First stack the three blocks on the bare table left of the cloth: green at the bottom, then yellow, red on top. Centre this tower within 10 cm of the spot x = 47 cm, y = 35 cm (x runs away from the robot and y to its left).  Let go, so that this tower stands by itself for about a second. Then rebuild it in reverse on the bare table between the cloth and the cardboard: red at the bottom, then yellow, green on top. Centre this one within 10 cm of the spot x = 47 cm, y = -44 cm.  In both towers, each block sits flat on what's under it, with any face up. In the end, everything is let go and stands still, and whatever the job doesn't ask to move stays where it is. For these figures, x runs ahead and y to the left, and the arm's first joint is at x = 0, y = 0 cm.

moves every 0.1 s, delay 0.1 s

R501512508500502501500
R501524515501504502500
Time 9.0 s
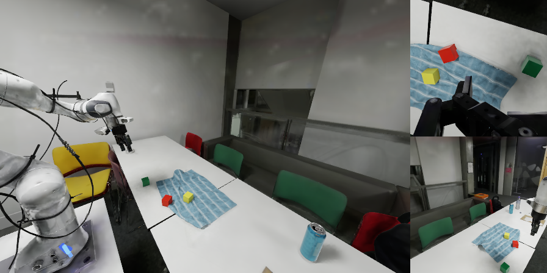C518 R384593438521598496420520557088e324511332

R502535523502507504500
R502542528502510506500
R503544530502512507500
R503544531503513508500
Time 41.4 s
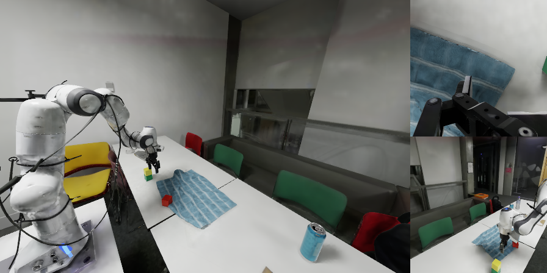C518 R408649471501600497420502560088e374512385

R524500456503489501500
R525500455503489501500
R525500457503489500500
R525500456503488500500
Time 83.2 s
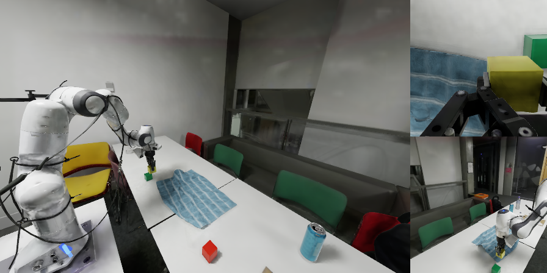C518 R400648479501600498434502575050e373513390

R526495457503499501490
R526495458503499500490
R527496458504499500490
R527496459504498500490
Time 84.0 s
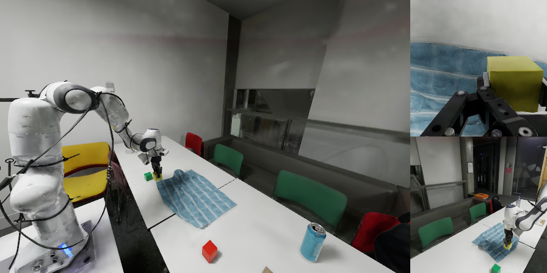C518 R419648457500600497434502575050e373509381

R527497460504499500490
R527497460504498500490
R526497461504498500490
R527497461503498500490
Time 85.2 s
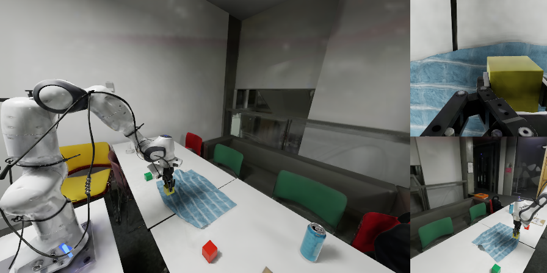C518 R448649424499600497434502575050e377508372

R528498465504499499490
R530499466504498499490
R530499468504498499490
R532500468504498499490
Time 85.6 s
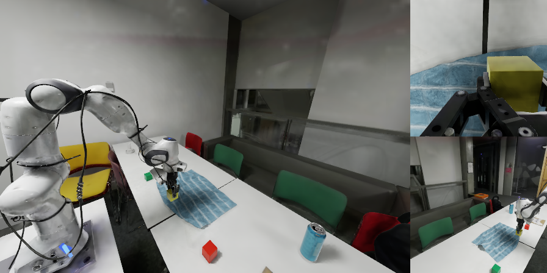C518 R456648413500600497434502575050e379508370

R534502468503499500490
R534503469503499500490
R534504469503499500490
R534504468503499500490
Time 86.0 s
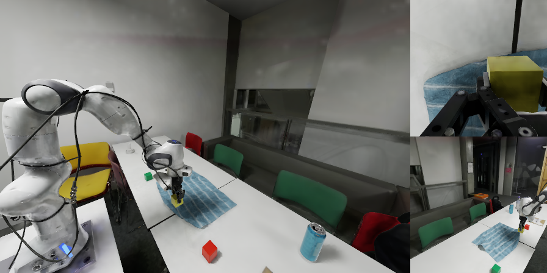C518 R466648402500600497434502575050e382509368

R533503469503498501490
R534503469503498501490
R534503468503498501490
R534503469503499501490
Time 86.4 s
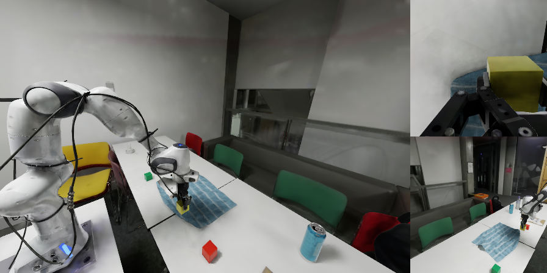C518 R475648392501600498434502575050e386511366

R534503468503499501490
R535503468503499501490
R534503469503498501490
R535503469503498501490
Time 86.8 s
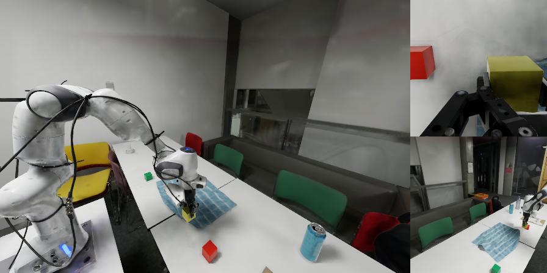C518 R483648382500600497434502575050e391513365

R535504468503498501490
R535504469503499500490
R535504469503499500490
R535505469503499500490
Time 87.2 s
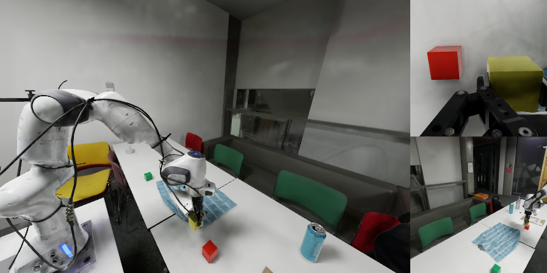C518 R494649370500600497434502575050e397516362

R526504480504498501490
R524505482504498500490
R523506484504498500490
R522506484503499500490
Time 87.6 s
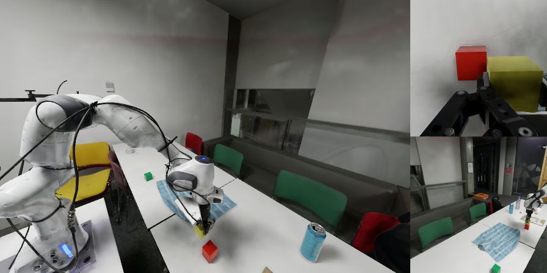C518 R501649362500600497434502575050e402519361

R517505488503499500490
R515507490503499500490
R513508492504499500490
R511509493504499500490
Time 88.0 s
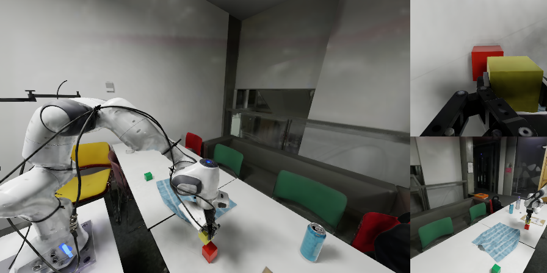C518 R506651358500600497434502575050e406522360

R510509494504499500490
R510508494504498500490
R510507495504498500490
R510507495504499500490
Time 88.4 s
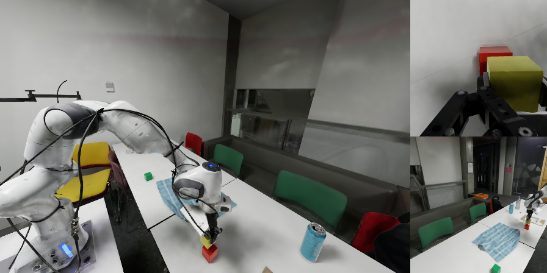C518 R508653356499600497434502575050e408524359

R509506496504499500490
R507505498504499499490
R505503499504499499490
R504501500504499499490
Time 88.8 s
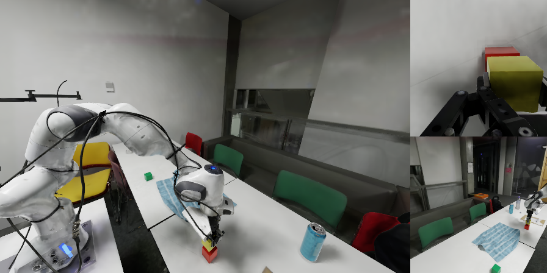C518 R509655354499600497434502575050e410525359

R504500501504499499490
R504500501504499499490
R503501501504499499490
R503501500503499499490
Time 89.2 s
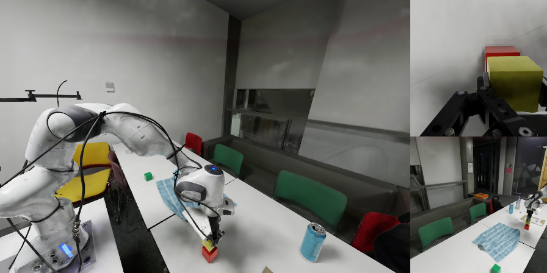C518 R509654355499600498434501575050e410526359

R502501500
R502501502
R502501503
R501501503
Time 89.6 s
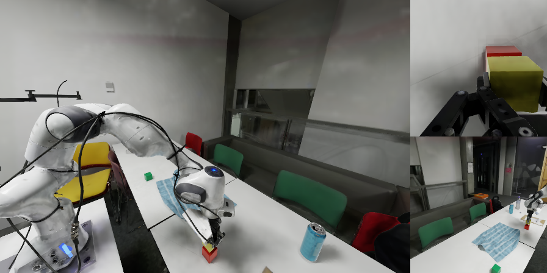C518 R510655354499600500433500574050e410526358

hold
hold
hold
hold
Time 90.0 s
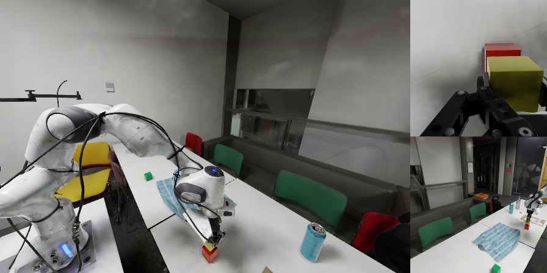C518 R510655355500600500433500574050e410526358

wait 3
R499505499
R499509499
R499512499
R499513499
R499513500
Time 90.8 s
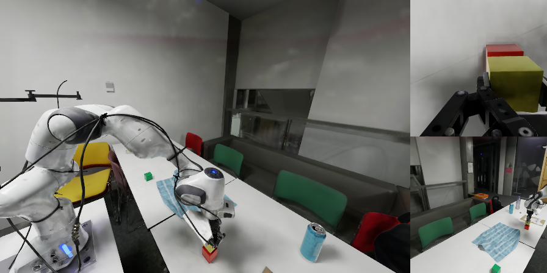C518 R510657355500600500433500574050e411527358

R500511500
R500510500
R500508500
R500505501
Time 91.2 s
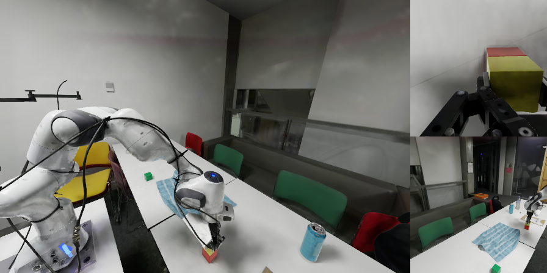C518 R510661354500600500433500574050e412528358

R500503501
R500502501
R500502501
R500502501
R500502501
R500502501
R500502501
R500502501
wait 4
R500502501500500500538
R500501501500500500538
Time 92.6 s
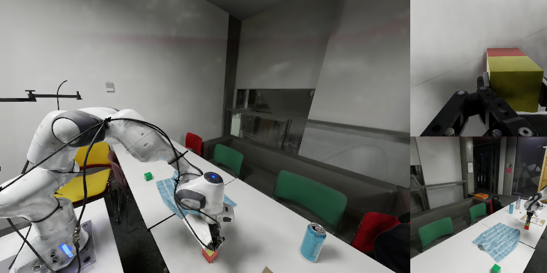C518 R510661354500600500433500575050e413529358

R500501500500500500538
R500500499500500500531
R501481498500500500522
R501464498500500500513
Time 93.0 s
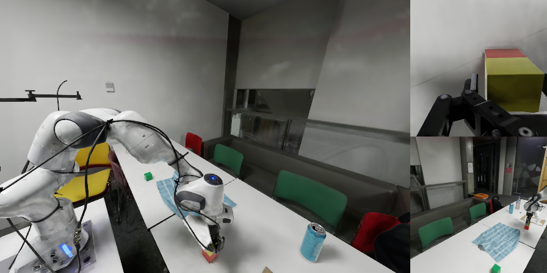C518 R510663355500600500433500574079e413529358

R497452502
R490444505
R479450514
R469459523
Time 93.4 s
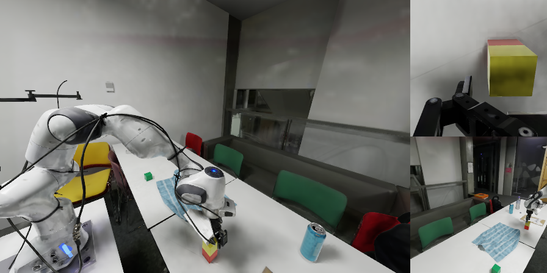C518 R512654356502600501433500574088e410526358

R459473531
R452483535498501503500
R451488534498502503500
R452490532497502502500
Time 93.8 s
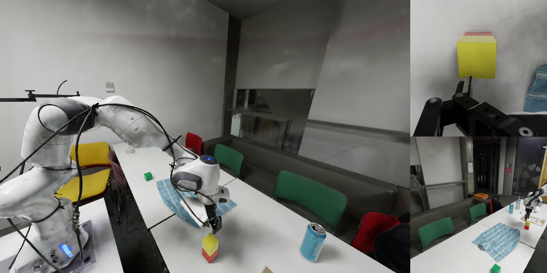C518 R505647365501600502432499573088e403520360

R454491530497502500500
R456492528497502499500
R456492528497502499500
R456493528497502499500
